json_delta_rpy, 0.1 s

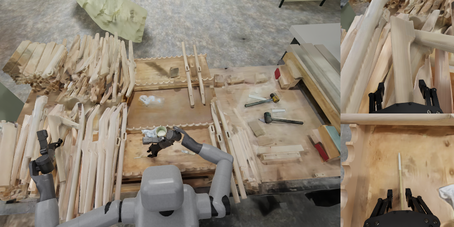R 363 108 58, -10 66 -74, 99 11 -4, 26. L 412 683 200, 76 37 -54, 36 -92 -14, 68. Camera -95 -15 1206, 56 -3 -83, -5 -100 0

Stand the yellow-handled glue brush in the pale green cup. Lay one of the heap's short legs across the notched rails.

{"right": {"position": {"x": 1.5, "y": -0.1, "z": -9.5}, "grip": 0.35}, "left": {"position": {"x": 2.9, "y": 1.3, "z": -5.4}, "rotation": {"roll": -0.1, "pitch": 0.5, "yaw": -0.1}}}
